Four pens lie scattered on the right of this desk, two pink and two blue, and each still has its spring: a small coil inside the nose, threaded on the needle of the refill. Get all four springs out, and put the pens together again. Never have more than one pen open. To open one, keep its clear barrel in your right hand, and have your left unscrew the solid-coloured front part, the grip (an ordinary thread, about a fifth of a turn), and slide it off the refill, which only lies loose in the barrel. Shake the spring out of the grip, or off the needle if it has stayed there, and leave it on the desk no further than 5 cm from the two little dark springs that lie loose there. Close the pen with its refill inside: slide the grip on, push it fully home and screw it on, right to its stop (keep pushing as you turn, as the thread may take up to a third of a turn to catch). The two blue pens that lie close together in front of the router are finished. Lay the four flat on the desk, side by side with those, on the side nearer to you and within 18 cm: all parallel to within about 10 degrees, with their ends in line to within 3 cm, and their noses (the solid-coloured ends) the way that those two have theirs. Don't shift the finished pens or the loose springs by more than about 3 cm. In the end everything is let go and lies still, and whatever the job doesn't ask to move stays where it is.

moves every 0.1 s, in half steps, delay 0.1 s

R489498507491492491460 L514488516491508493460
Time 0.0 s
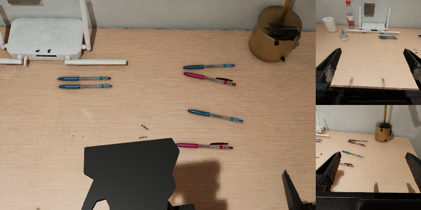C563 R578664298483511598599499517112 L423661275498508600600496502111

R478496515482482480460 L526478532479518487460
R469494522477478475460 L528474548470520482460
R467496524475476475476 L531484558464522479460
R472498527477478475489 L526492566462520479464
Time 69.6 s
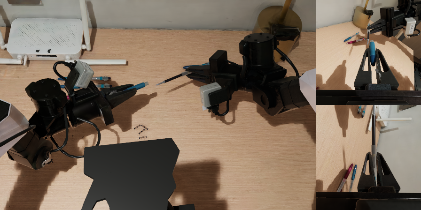C563 R522682359420546538479419554008 L493672343588508547547460421010

R503480504 L507500505
R502482502 L507502505
R502484500 L506502503
R502482500 L506502503
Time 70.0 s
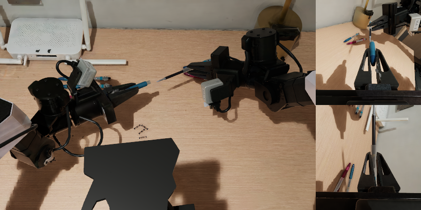C563 R522679360420546538479418554008 L494673344588508547547460421010

R502484502 L506500503
R500490502 L507500505
L511500505
L507502505
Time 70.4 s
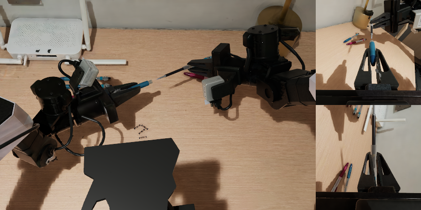C563 R522677360420546538479418554008 L495673344588508548547460421010

L504502502
hold
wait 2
L504500502
L508502503
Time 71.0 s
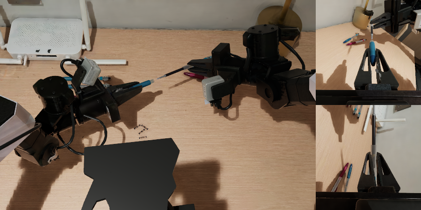C563 R522677360419546538479418554008 L496673345588508547547460421010

L517502508
L525504513
L532504514
L534506514
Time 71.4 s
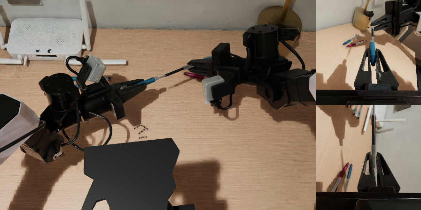C563 R522677360419546538479418554008 L499673348587508548547460421010

L523504507
L518504504
L517504508
R502500500492502503493 L515502508
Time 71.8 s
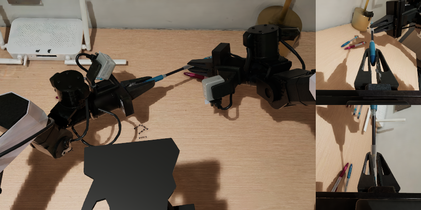C563 R522677360419546538479418554008 L503673349588508548547460421010

R500500500485506506493 L512504503
R500500502506498499493 L510504503
R500500500528486489493 L510504503
R500502500504498497493 L510504503
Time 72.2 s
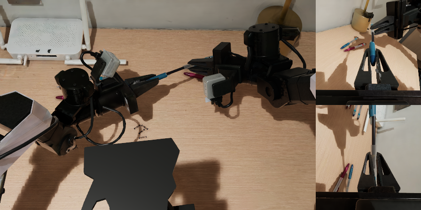C563 R522676360419545538477417550008 L505673350588508547546460421010

R500504498474514511493 L510502503
R500502498494502501493 L512500503
R500500498524486489493 L512502502
R498502498513494496493 L512504502
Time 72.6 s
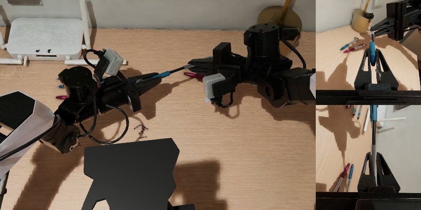C563 R523676360419546537479419554008 L506673351588508548546460421010

R498500500494504503493 L510502503
R500502498492504503493 L506502503
R500504498
hold
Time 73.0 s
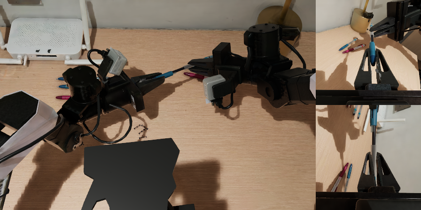C563 R523676360419545537479419554008 L508674351588508547546460421010

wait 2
R498500498494504503493 L502498500
R498500498489506505493 L502496500
R498500500506496497493 L504496501
R500500500524486489493 L504498501
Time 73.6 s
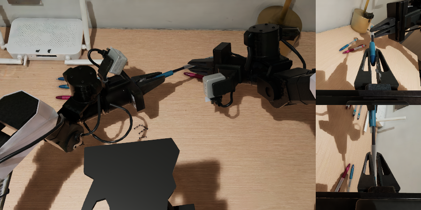C563 R523676360419545537481419556008 L508674352588508547547460421010

R500502500504498499493 L504498501
R498502498476514511493 L502500502
R498500500496502501493 L502500502
R498500500524486489493 L504502501
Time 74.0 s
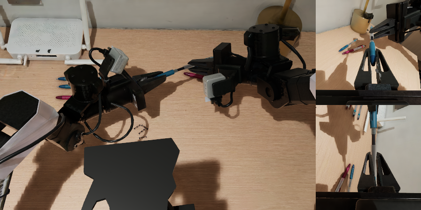C563 R523677360419545537481420557008 L508673352588508547546460421010

R500500500506498497493 L504502502
R500500500479512509493 L504500502
R498502498494502501493 L501500504
R498500500521488491493 L504502502
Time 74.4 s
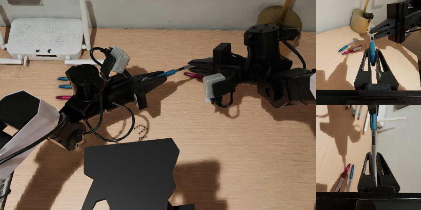C563 R523677360419546537481420557008 L509673352588508547546460421010

R498500500513494496493 L506502503
R500500500494504503493 L506500503
R500500500492504503493 L504500502
R498502498
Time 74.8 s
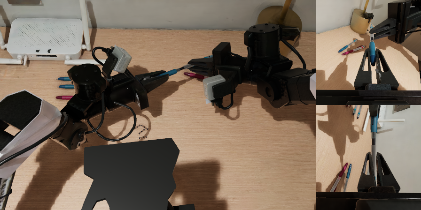C563 R523676360419545537479419554008 L510673353588508547546460421010

R498502498
R498500500
hold
L509500505
L517502508
L521502511
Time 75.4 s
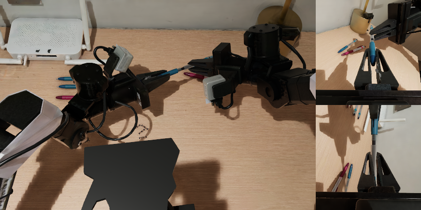C563 R523676360419545537480419555008 L512674354588508547546460421010

L519502510
L515502508
L513502508
L513502508
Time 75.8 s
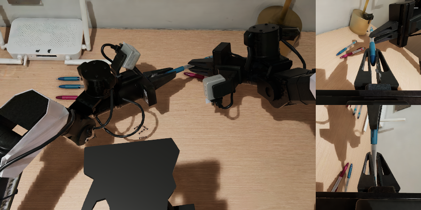C563 R523676360419546538480419555008 L514674355588508547546460421010

L509502505515502508491
R497500496 L506502501532504516491
R495500493 L502500498559506532491
R493500493 L502502498577508542491
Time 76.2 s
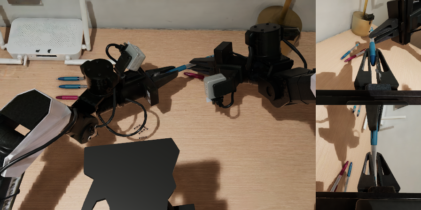C563 R524677361420546539480419555008 L515674356588508547548486413010

R495500493 L502502500581508544491
R495498495 L502500500583508543491
R496498498 L500500500583508543491
R496500498 L500502500583508545491
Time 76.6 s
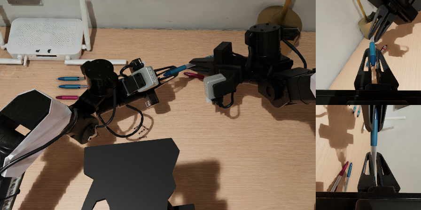C563 R523677361420546538480419555008 L515674355588508547536553423010

R497500496 L498502500583508545491
R497500496 L498500500583508545491
R496500498 L498500500583508545491
L498500500583508545491
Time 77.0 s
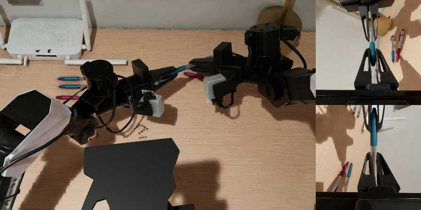C563 R523677361419546538480419555008 L515674355588509547507595470010

L494498499547504524491
L490498497513500506491
L492498499
L496498499
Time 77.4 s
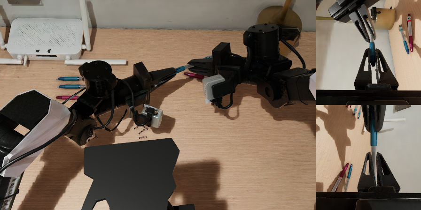C563 R522677360419546537479419554008 L514674355588509547496599489010

R504500502
R504500502
R504502502 L498498502
R504502501 L498498502
R504500502
R504500502
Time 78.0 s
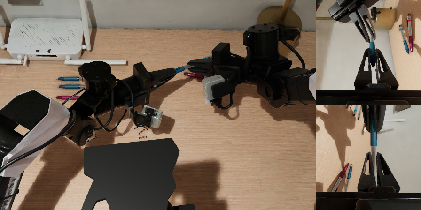C563 R522676360419545537479419554008 L514674355588509547496599489010

R504500502
R504500502
R504500502
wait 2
L500498500500500500521
L500498500500500500521
L500500500500500500516
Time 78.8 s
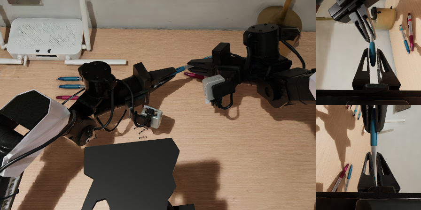C563 R522676360419545537479419555008 L514674355588508547496599490028

hold
hold
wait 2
L473498487498500500500
L447496473496500498500
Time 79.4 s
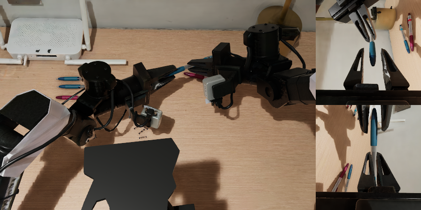C563 R522676360419545537479419555008 L514675354588509547496599490030

L430490467487498492500
L423482470479496487500
L427480473477496487500
R482508498496504498493 L427480475479494487500
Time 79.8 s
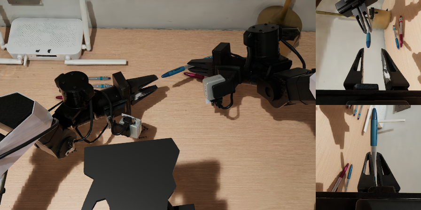C563 R522676360419545537479419555008 L503674348588509546501598479030

R462514495490508497493 L425478472477492487500
R449516490488504497493 L427480473479492487500
R437520488490504497493 L429478475481492488500
R429522489490506497493 L428480477479490487500
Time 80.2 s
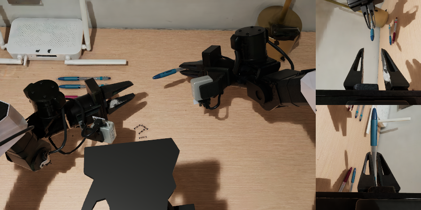C563 R516680359423550539481424562008 L489672341587509548512592462030

R419526484488504497493 L426480477479490487500
R445516489494500499493 L449484486489494491500
R445516491494502499493 L451484486489492491500
R438522494490506497493 L446486481483490488500
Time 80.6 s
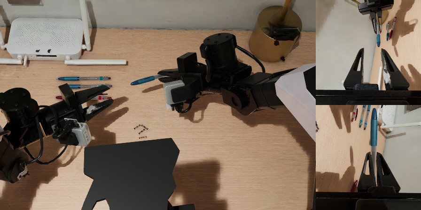C563 R505684358426554539483428567008 L479669337586508551520585452030

R419524486490504497493 L435486476479490487500
R445518489494502499493 L453486486489492493500
R445518489492502499493 L455486488489490493500
R438524492490506497493 L452486484481490488500
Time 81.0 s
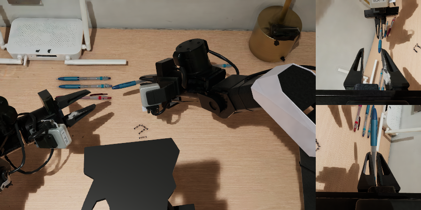C563 R495688356428558538484433572008 L470668334583509554529577443030

R423524488490504497493 L446486479479490487500
R422532482487506494493 L444484481480486485500
R423530486487508494493 L442484481476484483500
R439520488490504497493 L455488486481490488500
